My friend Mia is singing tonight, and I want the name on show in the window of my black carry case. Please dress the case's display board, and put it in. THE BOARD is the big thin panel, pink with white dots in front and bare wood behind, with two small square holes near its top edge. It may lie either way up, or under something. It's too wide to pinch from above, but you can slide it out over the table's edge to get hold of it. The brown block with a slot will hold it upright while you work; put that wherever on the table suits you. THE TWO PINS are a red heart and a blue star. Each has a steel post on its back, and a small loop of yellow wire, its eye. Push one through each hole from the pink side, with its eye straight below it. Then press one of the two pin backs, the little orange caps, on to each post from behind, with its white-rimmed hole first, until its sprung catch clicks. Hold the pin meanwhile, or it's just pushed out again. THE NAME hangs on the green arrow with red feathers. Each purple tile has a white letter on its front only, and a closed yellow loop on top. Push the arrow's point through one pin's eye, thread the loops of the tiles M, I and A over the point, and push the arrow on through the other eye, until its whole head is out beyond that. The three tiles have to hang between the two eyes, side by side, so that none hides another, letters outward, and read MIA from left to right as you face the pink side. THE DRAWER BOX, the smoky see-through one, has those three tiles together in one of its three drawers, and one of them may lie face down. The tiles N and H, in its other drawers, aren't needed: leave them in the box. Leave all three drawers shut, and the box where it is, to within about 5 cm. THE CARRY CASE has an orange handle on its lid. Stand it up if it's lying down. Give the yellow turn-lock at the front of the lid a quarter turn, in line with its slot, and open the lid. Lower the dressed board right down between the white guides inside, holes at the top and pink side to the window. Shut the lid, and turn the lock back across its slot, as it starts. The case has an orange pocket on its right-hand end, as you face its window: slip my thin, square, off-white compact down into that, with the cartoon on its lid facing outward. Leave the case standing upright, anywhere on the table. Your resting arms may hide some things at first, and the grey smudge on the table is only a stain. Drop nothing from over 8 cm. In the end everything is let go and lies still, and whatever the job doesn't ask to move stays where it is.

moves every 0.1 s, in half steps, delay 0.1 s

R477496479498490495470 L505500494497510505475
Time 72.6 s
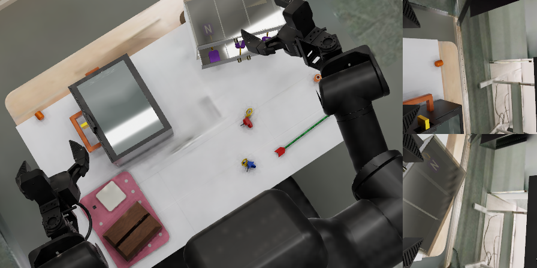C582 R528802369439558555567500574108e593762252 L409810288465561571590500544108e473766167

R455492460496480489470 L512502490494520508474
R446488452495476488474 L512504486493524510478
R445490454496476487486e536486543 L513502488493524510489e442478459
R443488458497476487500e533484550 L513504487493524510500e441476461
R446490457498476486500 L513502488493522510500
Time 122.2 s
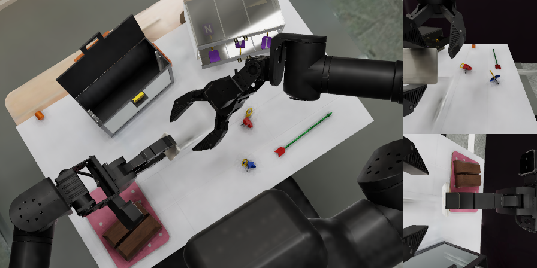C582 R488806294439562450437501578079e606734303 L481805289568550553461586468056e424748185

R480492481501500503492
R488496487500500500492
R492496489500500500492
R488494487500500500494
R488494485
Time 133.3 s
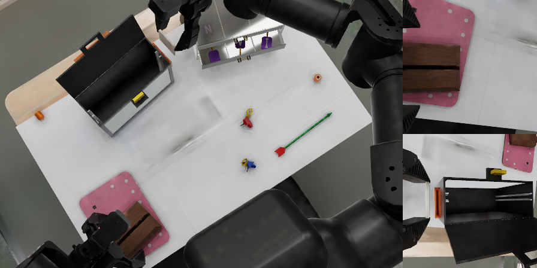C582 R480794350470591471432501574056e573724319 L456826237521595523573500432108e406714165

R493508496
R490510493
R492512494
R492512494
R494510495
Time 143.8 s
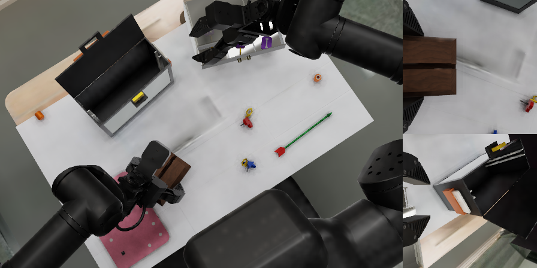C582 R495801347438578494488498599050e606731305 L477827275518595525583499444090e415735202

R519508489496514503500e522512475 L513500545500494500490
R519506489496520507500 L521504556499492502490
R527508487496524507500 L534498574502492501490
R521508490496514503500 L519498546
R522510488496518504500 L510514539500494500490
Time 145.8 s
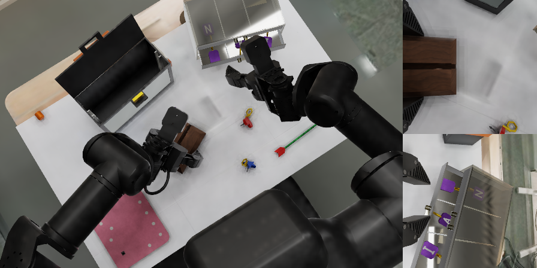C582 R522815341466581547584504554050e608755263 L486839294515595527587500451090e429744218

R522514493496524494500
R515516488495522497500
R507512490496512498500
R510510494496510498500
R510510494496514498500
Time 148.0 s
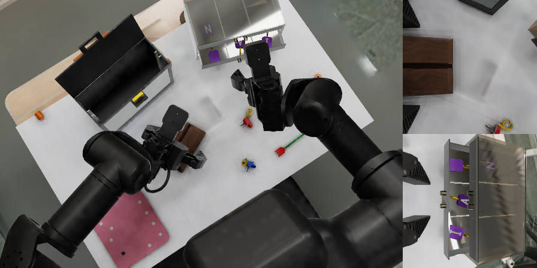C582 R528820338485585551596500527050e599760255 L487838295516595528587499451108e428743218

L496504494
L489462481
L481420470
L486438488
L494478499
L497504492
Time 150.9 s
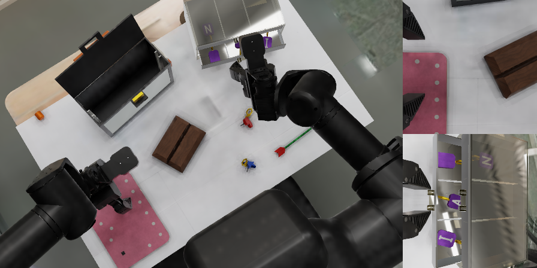C582 R526826345485585551596500528034e598760262 L448829266509599509557503418082e406717204

Re509496509 L444502460496520507500
Re509496509 L446500461496520507500
L447500462495516506500
L471500478496510503500
L473500482498508504500
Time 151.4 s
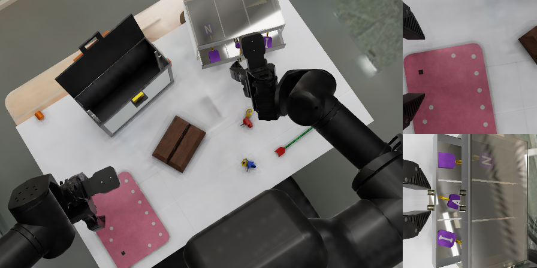C582 R526826345485585550596501528034e599760263 L434829255504600503541501409082e402710197

L472500484498510504500
L471500481496510503500
L478500486498508504500
L480500490
L487500491499504502500
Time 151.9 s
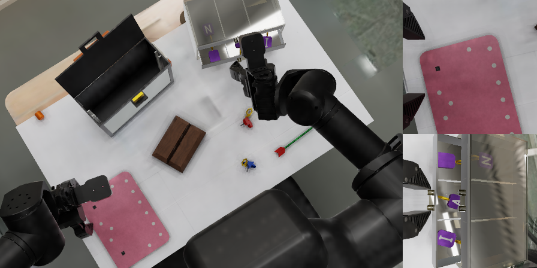C582 R526826345485585550596501528034e599760263 L427829251501600501534501406082e402708194

L487500491497506501500
L487500491
L484500492499504502500
L488500494
L492500498
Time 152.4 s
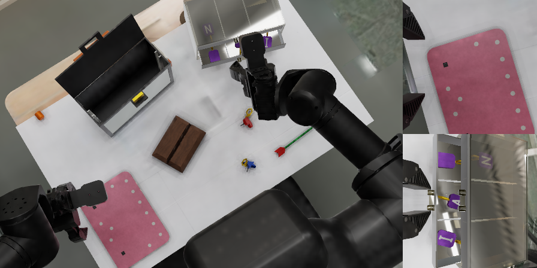C582 R526826345485585550596501528034e599760263 L425829249500600500531500405082e401707193

hold
hold
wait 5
R505500482
R510500467
R513500457
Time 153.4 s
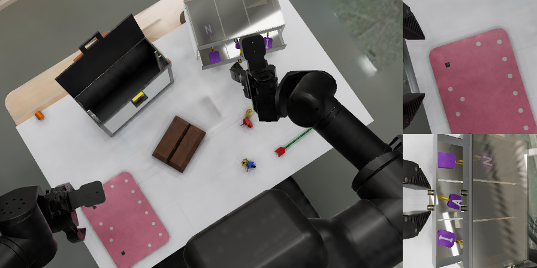C582 R526826343485585551596501528034e600759262 L424829249500600500530500405082e401707193

R514500455
R509500464
R506500474
R503500486500500500514
R501500494500500500512
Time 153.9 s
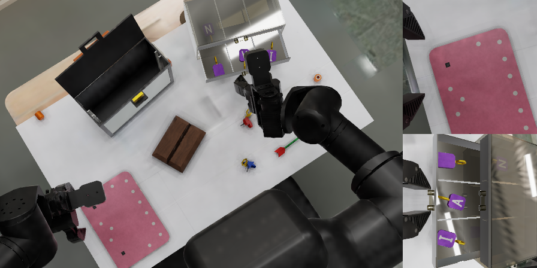C582 R529826336485585551596500528034e604758256 L424829249500600500530500405082e401707193

R499500497500500500511
hold
R497498496
R497498496
R497500496
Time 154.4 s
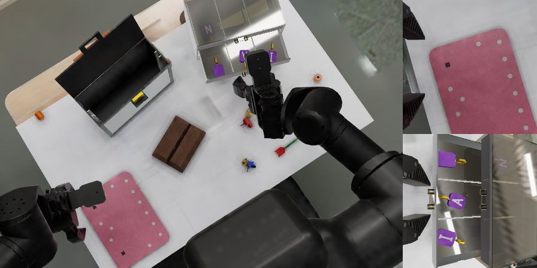C582 R529826336485585551596500528045e604758255 L424829249500600500530500405082e401707193

R497500496
R499470488
R501440480
R499452488
R499482497
hold
R497500496
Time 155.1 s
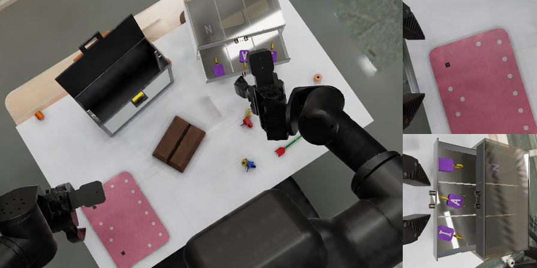C582 R530819334485585551596500528045e606757254 L424829249500600500530500405082e401707193

R497500496
R497500496
R497500496
R497500496
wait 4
R528488498500498504500 L500516500
R555476497503498508500 L503532499
R580472502504500504500 L505540498
R552484499 L504526497
R550480503501496503500 L503520499
R556472504498490508500 L504520502
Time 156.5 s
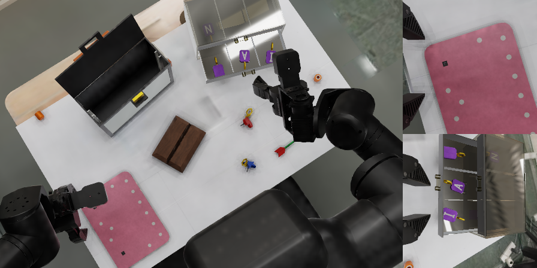C582 R540814332479584551595506530045e618750250 L423836248500600500530500405082e402710195

R579470508499490506500 L504522500
R575474511488486505500 L502518501
R572480512479480503500 L502514501
R563488525474482498500 L513508500
R552500526471486494500 L524504497
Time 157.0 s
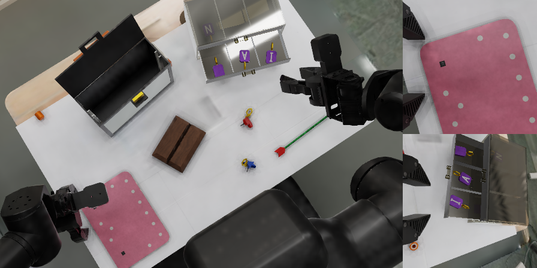C582 R555808332466587535589518542045e632736255 L423840248500600500530500405082e403712197

R537508530469492491500 L541500494
R532514530469498486500 L549500491
R528522525469502482500e477478607 L559500490
R528528523471504478500 L559502490
R520524522478504482500 L561500490
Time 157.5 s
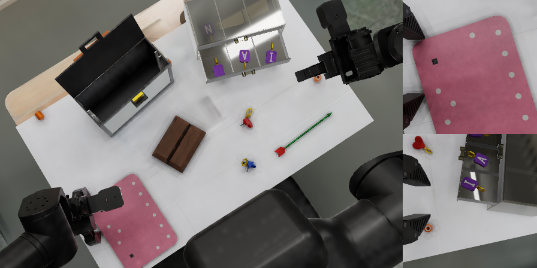C582 R563813336475597506590521539045e631729279 L433840246499600500531500405082e404714198

R518518518485504486500 L559500490
R514516512487506487500 L559500490
R514516512487506487500 L560500488
R521526515482508482500 L560500488
R529536517479510476500 L560500488
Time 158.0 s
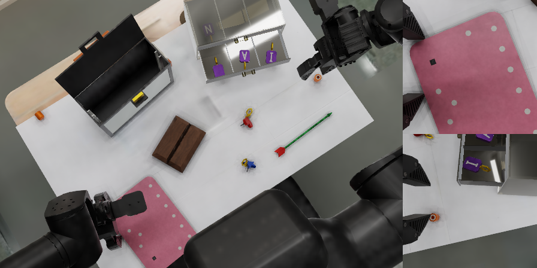C582 R568818338488599491594514532045e623726294 L445840244499600500531500405082e405718201

R525538517477512475500 L559500490
R517534515480510478500 L554500491
R511522514488508485500 L539500493
R501508512495504493500 L518488496
R499500506e495488513 L505478498
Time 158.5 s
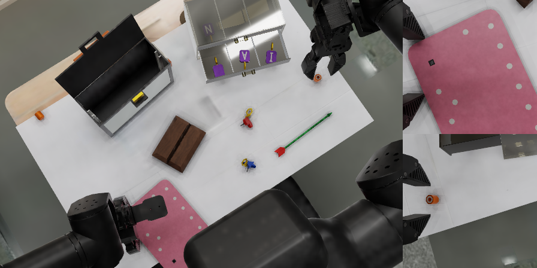C582 R574826340505597475597501524045e608731304 L456840242500600500530500405082e407722203

R498498504e504484509 L499474502
R506496505 L498480504
R502498505 L499484502
R502498505 L500484500
R502498505 L498484499
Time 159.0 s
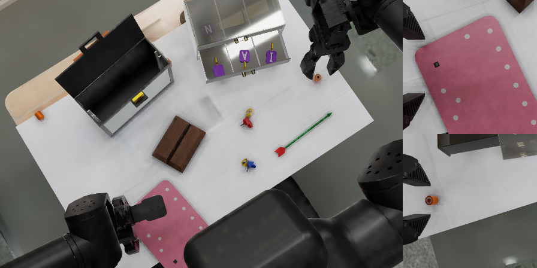C582 R573827340506596474597501524045e608730305 L455835242500600500530500405082e406719202

R503500504 L497484501
R503500504e506488505 L500488500
R503498504e506488505 L503494499
R506496505
R502498505
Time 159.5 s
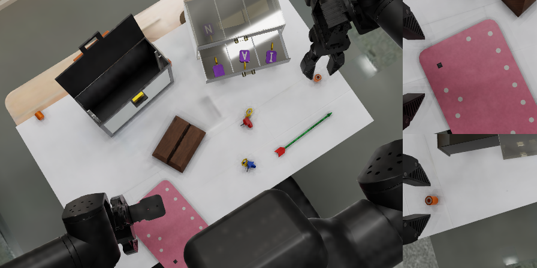C582 R573827340506596474597501524045e608728306 L455833242500600500530500405082e406718202

R503498504
R503498504
R503498504
R504500504
R504500504
R503500504
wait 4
R502514496502500501484 L513492491497486492460
R503532490502500501484 L528482485496472482460
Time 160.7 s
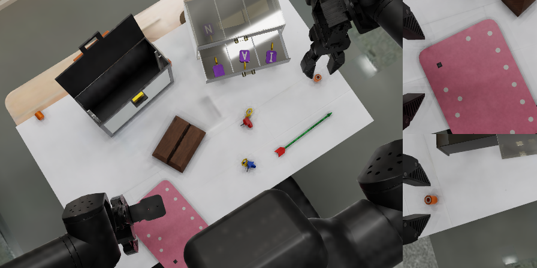C582 R574827340506597475597501523044e608728306 L456832242501600499532499405079e405718201

R503534486500500500487 L532478485497466480462
R498528486498502499495 L534478486497466480480
R500520491 L534480481495468479491
R499516493 L532482480495468479500
R500508496499500502470 L531484478496468478500
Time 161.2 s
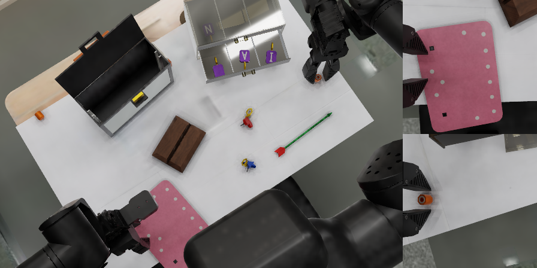C582 R574833338506597475597500523030e607731305 L464827236520598497557486419038e405719189

R499504497499500502470 L531486475496468478500
R503502499500500500479 L527490469493468478500
R503502499500500500484 L529492465494470477500
R503502499500500500484e504490506 L525498463494470477500
R503502499501500498484e504490506 L525500459494470477500
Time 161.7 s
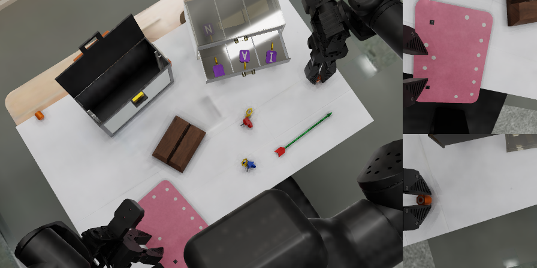C582 R574834338504597475597502523017e607731305 L473823229541591500572468438037e405717174

L523502455495470475500
L523504451493470474500
L524506447494470472500
L524506449494472472500
L522510444494472472500
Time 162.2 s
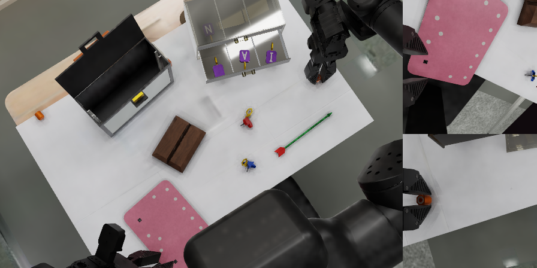C582 R574834338505597475597501523017e608730305 L480822220560579511575448460037e408713161

L522512448497472474500
L519514445497472474500
L519516445498472472500
L517518448498470472500
L519518449499472475500
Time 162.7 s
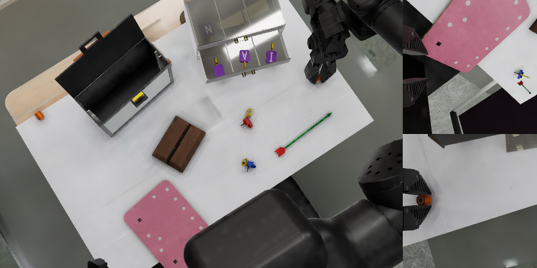C582 R574834338505597475597501523017e608730305 L485823209574561529567429478037e411713154

L517518453501472476500
L516518454501470476500
L515520456502470479500
L517520457504470479500
L516520463504468479500
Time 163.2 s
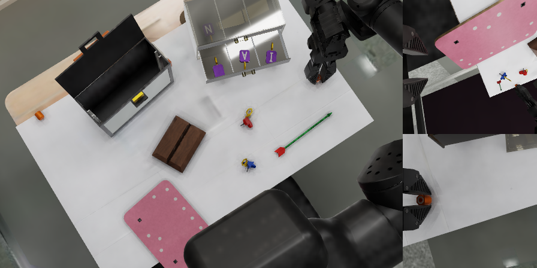C582 R574834338505597475597501523017e608729306 L489826202574543553554416492037e416724153

Re502492505 L515520465504468479500
Re501490507 L515518470503470481500
L514518476502468483500
L510514485504466484500
L511514488503466486500
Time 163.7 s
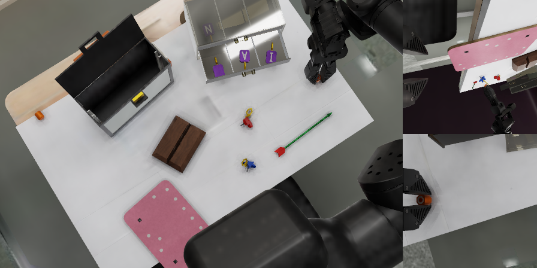C582 R574834338505597475597501523017e608728306 L491830197560527575539408503037e429739151

L507514495502466487500
L508512497503466486500
L507512504501464485500
L507514508498464486500
L504512513498464486500
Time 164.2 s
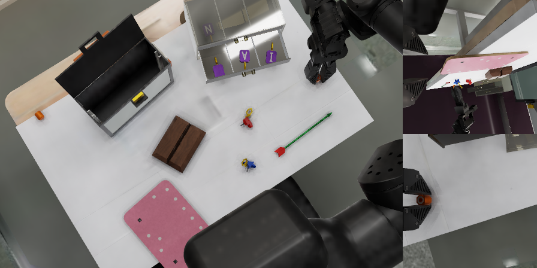C582 R574834338505597475597501523017e608728306 L492833198535519592523403512037e445749147

L503510517500464487500
L502508519499468488500
L501508516498472490500
L500506513498478490500
L503502508498488495500
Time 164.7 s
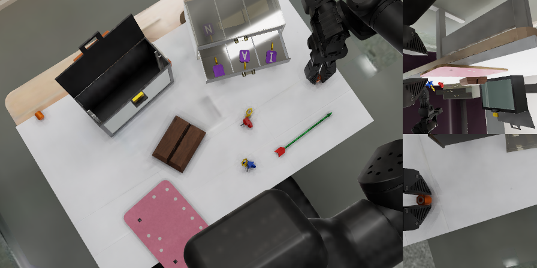C582 R574834338505597475597501523017e608728306 L491835202510518598508402517037e456753145

L499502506500488496500
L500504509499482493500
L504504513497480492500
L501504512498484495500
L502502505499492497500
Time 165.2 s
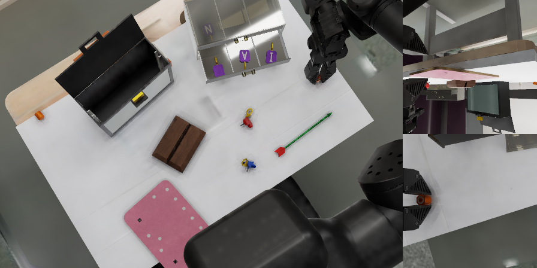C582 R574834338505597475597501523017e608728306 L491836205496519598500402519037e461754145

hold
hold
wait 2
R496472494501496503490 L498500521509500500500
R493442487504494506490 L496498543518500500500
R496450494504494506490 L495500540515500501500
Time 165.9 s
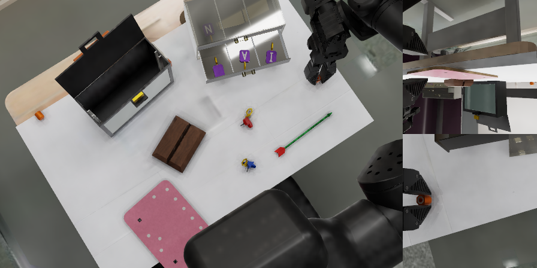C582 R573830337504597475597502524017e611726306 L492836208494515599498401515037e463755147

R488472480507486513490 L494500542516500504500
R470482462510478521490 L496500552521500504500
R465480453512474524490 L494500564517500502500
R463482450513472522490 L493502559508500502500
R458482445514472521490 L494500542
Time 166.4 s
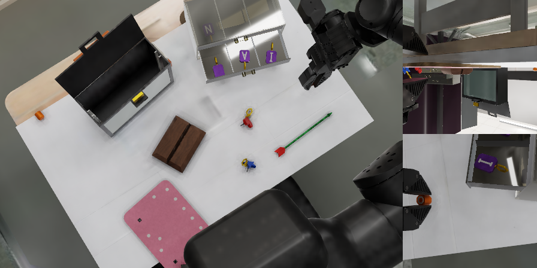C582 R566823331491598484590515540017e622716302 L491836220494501600499400501037e468761154

R453482443514474521490 L498498530
R472488459509484513490 L498498517
R472490459508484511490 L500498509502500501464
R456488458512480515490 L501500503502500501464
R462490456509482513490 L499500502502502501474
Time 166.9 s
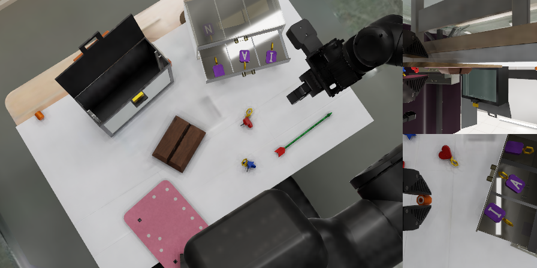C582 R555819321477597493578523558017e628705300 L490836225494500600499400500018e468762156

R465492453509484513490 L499500502500502500492
R455490452512482515490 L499498502500500500495e505496491
R462492451510484512490 L503498504502500501495e509496491
R460494451511486514490 L500500500500498500495
R454492450514484516490
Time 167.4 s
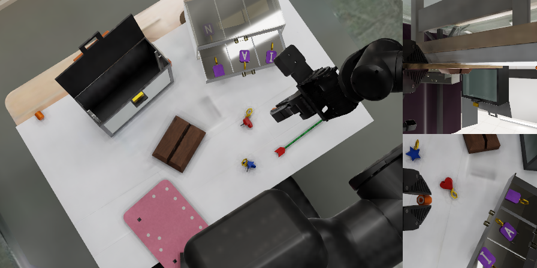C582 R544817312465594500566524571017e630702300 L490836225494500600499400500006e469761156

R458494445510484512490
R455494448511486514490
R446494448514484516490
R455498443511486514490
R452498444511488514490
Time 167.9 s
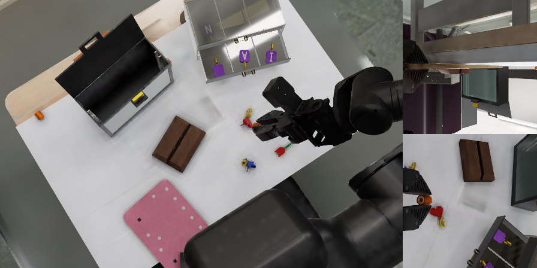C582 R532815301453588507552521583017e631707297 L490836225494500600499400500006e469761156

R450500443513488513490e506560461
R447498437512486515490e505564455
R449502441512488515490
R452506440513490513490
R452508435513490513490
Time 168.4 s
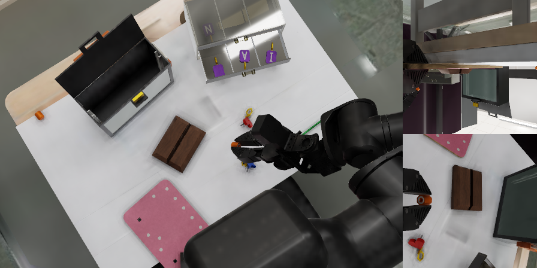C582 R519815289441580513539514591017e631720288 L490836225494500600499400500006e469761156

R471506456506494510490
R481512461504496506490
R478516464510496507490
R473518448509494509490
R473520448509494509490
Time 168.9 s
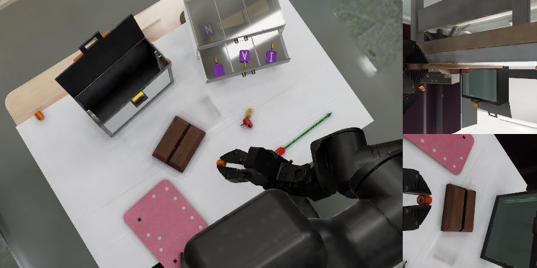C582 R511817278433573517532508594017e630731279 L490836225494500600499400500006e469761156

R481534445511496510490
R489548443511496510490
R496552442507496508490
R498552463504498504490
R502558479e484526461
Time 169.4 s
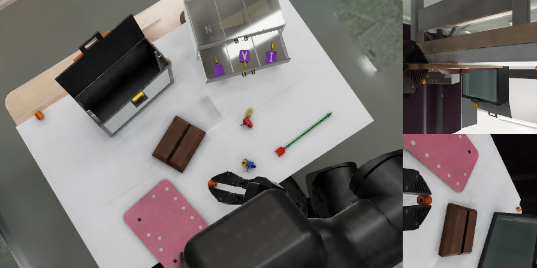C582 R507826267427565521528501596017e626740269 L490836225494500600499400500006e469761156

R502544492e489518470
R503526499
R501510503502502501514
R499502502502502501508 Le506496492
R498500499499500502506 Le506496492
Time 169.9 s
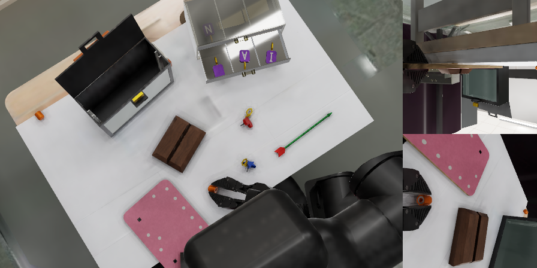C582 R507834265426564522528500596020e624744264 L490836226494500600500400500006e469761155

L496502498
hold
hold
hold
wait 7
R502482501500500500516
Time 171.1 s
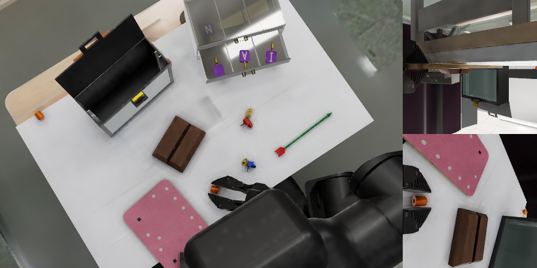C582 R507834265426564521528500596024e624744264 L490836225494500600500400500006e470761154

R502468501500500500516
R498464499500500500512
R499478497500500500505
R498482499
R500484500
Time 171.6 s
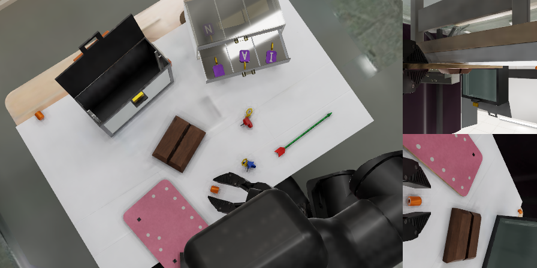C582 R507828265426564521528500596039e626741265 L490836225494500600500400500006e470761154

R500482500
R500484500
R500484500
R500482500
R500484500
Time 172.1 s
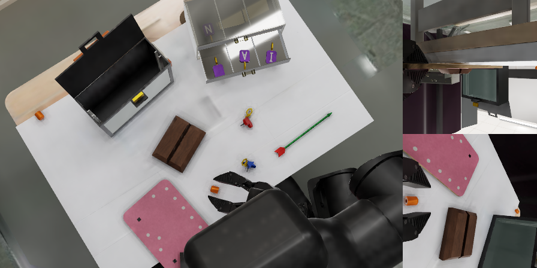C582 R507824265426564521528500596039e627740266 L490836225494500600500400500006e470761154

R498490499
hold
hold
hold
R511488519512490495506 L500480500
R522478536522482491506 L500460500499502502495
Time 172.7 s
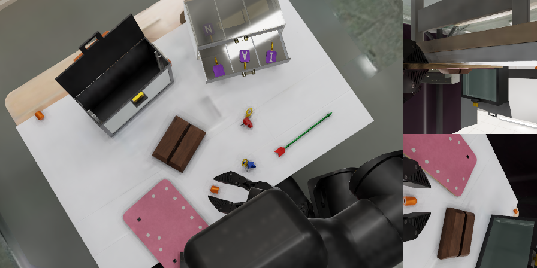C582 R508823265426564521527499596040e628738268 L490835226494500600500400500006e469760154

R525470548530478490505 L498448499
R526468547530476490500 L500446500502502501495
R526468547528476489500 L491448509501508512495
R525470548528476489500 L479454514499514524495
R523472548529476492500 L467460521498518530495
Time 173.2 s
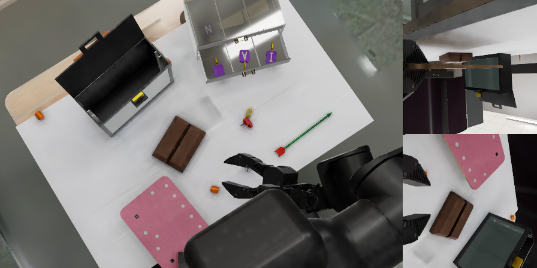C582 R515816276428566522506474596045e632728280 L489824227498501600507400501006e459755147

R525478548530476490500 L465462525498518530495
R528486546528478489500 L465464525498518530495
R527488545528478489500 L466464523498520530495
R527498543528476489500 L466464523499520533495
R525502544528476489500 L463466524499518533495
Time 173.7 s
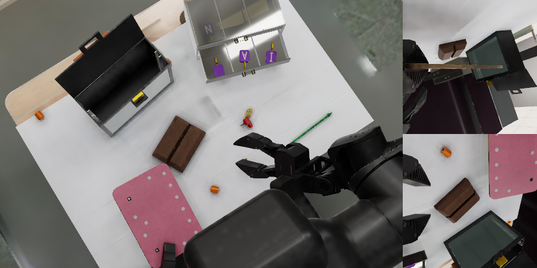C582 R522812287429566524483451586045e633717289 L480816232515506599535406501006e442748147

R529512544528478489500 L469466527498518530495
R529518544528478489500 L470468528497518532495
R529526544528478489500 L473468531499520533495
R527528545528478489500 L475470532500520531495
R527532543528478489500 L477474536497518532495
